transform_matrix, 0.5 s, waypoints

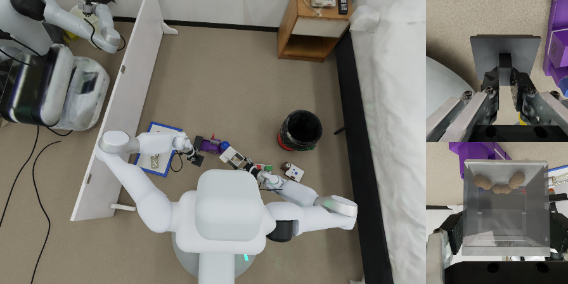R 345 -115 205, 54 70 -46, -76 65 9, 76. L 344 141 198, -11 -29 -95, 94 -35 0, 14. Camera 29 30 1491, 32 1 -95, 5 -100 0
right matrix: -0.363 -0.758 0.542 0.345 -0.297 0.645 0.704 -0.115 -0.883 0.095 -0.460 0.205; gripper: 0.076
left matrix: 0.329 0.938 -0.110 0.344 0.893 -0.347 -0.286 0.141 -0.306 -0.004 -0.952 0.198; gripper: 0.014

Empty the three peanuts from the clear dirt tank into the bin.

right matrix: -0.460 -0.440 0.771 0.383 0.007 0.867 0.498 -0.243 -0.888 0.234 -0.396 0.329; gripper: 0.036
left matrix: 0.328 0.938 -0.110 0.344 0.894 -0.346 -0.286 0.141 -0.306 -0.004 -0.952 0.198; gripper: 0.000
